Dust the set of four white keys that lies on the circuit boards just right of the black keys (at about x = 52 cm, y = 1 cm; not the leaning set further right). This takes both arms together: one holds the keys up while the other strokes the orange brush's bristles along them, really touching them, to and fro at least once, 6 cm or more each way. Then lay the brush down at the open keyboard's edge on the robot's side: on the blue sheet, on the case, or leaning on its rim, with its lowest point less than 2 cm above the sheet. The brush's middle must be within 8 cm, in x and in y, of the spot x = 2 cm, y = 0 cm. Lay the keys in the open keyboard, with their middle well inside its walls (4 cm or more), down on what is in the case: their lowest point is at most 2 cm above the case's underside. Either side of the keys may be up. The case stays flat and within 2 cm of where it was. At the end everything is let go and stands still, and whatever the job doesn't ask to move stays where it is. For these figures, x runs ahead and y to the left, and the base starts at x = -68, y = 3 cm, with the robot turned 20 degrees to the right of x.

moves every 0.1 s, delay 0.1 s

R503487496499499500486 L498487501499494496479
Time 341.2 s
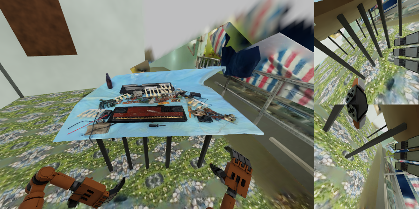C530 R607685363480578559403489480114e610646246 L404697341468528590594502533121e392644249 E500530

R508474492498498498486 L496474502498489491479
R508469490499497498493 L496469503498488489495
R510470489499497498489 L496469503497488489489
R509471490498497499493 L497468503498488489493
R510470490498497499489 L496467503498487489490
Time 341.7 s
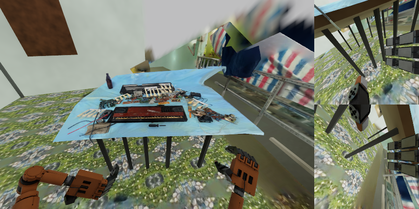C530 R609671360478580556403490477085e622644237 L401684342456537582585489551085e396645252 E500530

R509471491497497498492 L496468502498487489493
R509470492497497498490 L497468502498488489490
R508470495498497498492 L497468501498488490492
R508470496498496498489 L498468501499488490490e508499507
R508470497497496498492 L499468501499488490493e506499506
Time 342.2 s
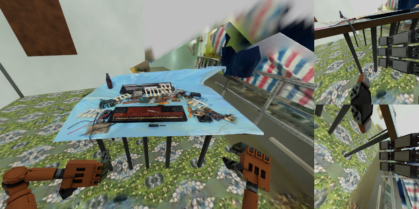C530 R613655357477583551404491472060e634639228 L399666343446550568567477570061e404644258 E500530

R508471498497497498490 L498469500498489490490
R506472499497496498500 L497468501498489490500
R507470501497496498500 L498468501498489490500
R503470503496495498500 L498467500499488490500e503499505
R500470506496495498500 L497468501499488490500e500500502
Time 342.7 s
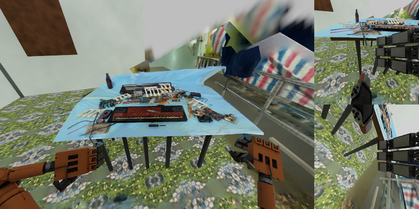C530 R616639357476586545406492466051e644633225 L398649344443562553545469584051e408642264 E500530

R494470513496494498500 L497468503499488490500
R489470518495493498500 L496468505498488490500
R483468524495492497500 L495467513498488490500e498495515
R478468528494491497500e498506532 L494468519499488490500e494495515
R476469529494491497500e498505541 L492469526499488490500
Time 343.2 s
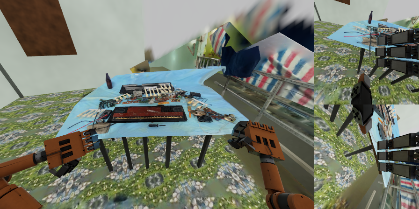C530 R611624366477591533410493457051e649631234 L395632347445575538518466592051e409640270 E500530

R475467531494491498500 L491468533498487490500
R475468531494491498500 L490467539498487490500
R475469531494491498500 L490468540498488490500e493485526
R476470531493491497500 L489468541498488489500e492485525
R476468531493491498500 L488468542498487490500
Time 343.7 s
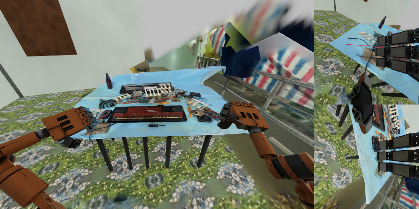C530 R596606384478596517419492442051e649627265 L389613367455586522487469594051e408631285 E500530

R476468531494492498500 L489468542498487490500
R476469531494492497500 L489468541498487490500
R478470532493492497500 L489468541497487489500
R477468531493491497500 L490468542497487489500
R477468531494491497500 L490468542498488490500
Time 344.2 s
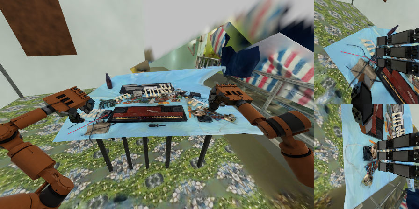C530 R585591399482598504427489433051e645614291 L383598387467594510461477589051e409619299 E500530

R478469531494492497500e472472542 L490468541498488490500
R477469531493492497500e465471541 L490467542498487490500
R475470530493492498500 L490468541498487490500
R486481518497495499500 L494481524499493494500
R494495504 L499496506
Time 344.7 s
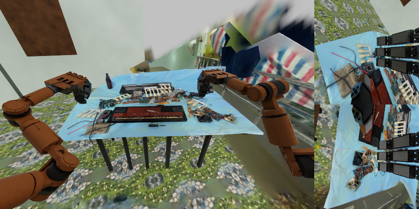C530 R572575414488599491437485424051e629600312 L377581408483599502439488579051e412603311 E500530

R502502500e497502500
R504502500 L501502500
R504502500 L501502500
R504502500 L501502500
R503502500
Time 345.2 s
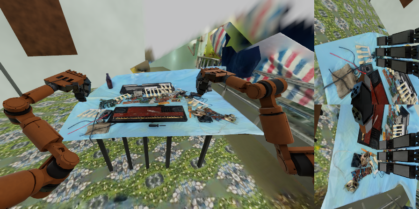C530 R572574415488599490438485423051e626600313 L377580409484599502439488578051e412602312 E500530

hold
hold
B503504496
B506507493
B510511491
B512514489
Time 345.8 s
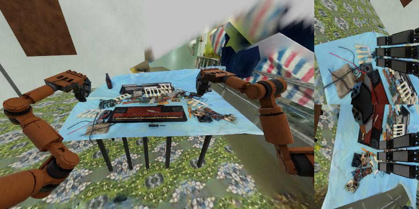C530 R572575415488599490437485423051e626600313 L377580409484599502439489578051e412602312 E500530

B514515488
B514515488
B514515487
B514515487
B514516487
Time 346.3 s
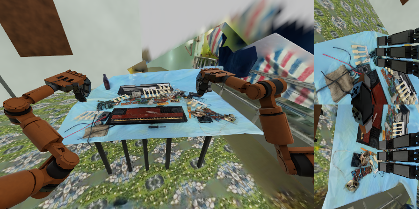C530 R570572411487599490436485425051e622598308 L375578410484599502441489580051e408600312 E500530

B514516487
B514516487
B514516487
B513516487
B513515487
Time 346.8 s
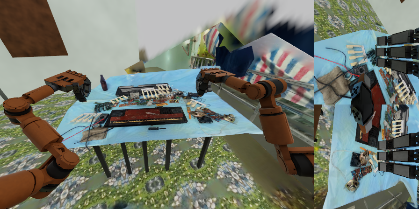C530 R573573413487599490436485425051e625598310 L378578412484599502441489580051e411600314 E500530

B513515487
B514515487
B514515487
B514516487
B514516487
